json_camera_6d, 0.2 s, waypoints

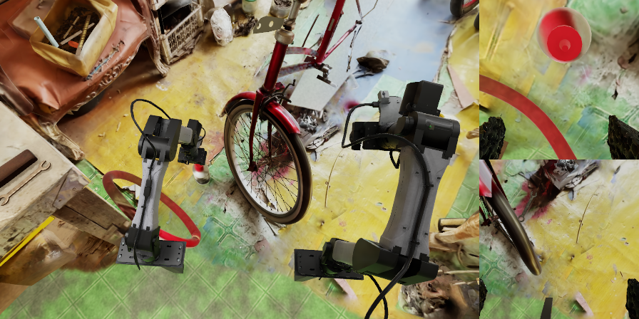R 341 -56 734, 2 -4 100, 100 3 -2, 94. L -206 11 1267, -4 39 92, 99 11 -1, 71. Camera 1424, 1 -45 -89
{"right": {"position": [0.341, -0.056, 0.734], "rotation": [0.031, -0.999, -0.038, 0.999, 0.031, -0.018], "gripper": 0.094}, "left": {"position": [-0.206, 0.011, 1.267], "rotation": [0.103, -0.914, 0.393, 0.994, 0.109, -0.007], "gripper": 0.071}}

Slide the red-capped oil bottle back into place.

{"right": {"position": [0.341, -0.056, 0.734], "rotation": [0.031, -0.999, -0.039, 0.999, 0.031, -0.018], "gripper": 0.094}, "left": {"position": [-0.204, -0.010, 1.289], "rotation": [0.089, -0.946, 0.312, 0.996, 0.078, -0.046], "gripper": 0.070}}
